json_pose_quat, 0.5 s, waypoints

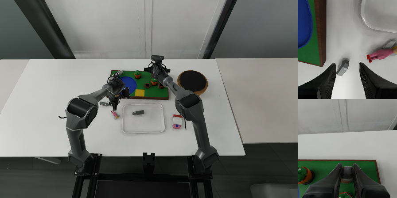R 575 -72 127, 77 3 -64, -2 -100 -7, 20. L 356 207 59, 9 32 -94, -97 -17 -15, 43. Camera -137 -21 907, 52 0 -86, 0 -100 0
{"right": {"position": [0.575, -0.072, 0.127], "rotation": [0.026, -0.905, 0.023, -0.423], "gripper": 0.020}, "left": {"position": [0.356, 0.207, 0.059], "rotation": [0.156, -0.761, 0.626, 0.070], "gripper": 0.043}}

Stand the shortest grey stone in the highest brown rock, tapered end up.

{"right": {"position": [0.581, -0.069, 0.117], "rotation": [0.002, -0.907, 0.021, -0.422], "gripper": 0.007}, "left": {"position": [0.356, 0.228, 0.060], "rotation": [0.194, -0.648, 0.726, 0.123], "gripper": 0.044}}
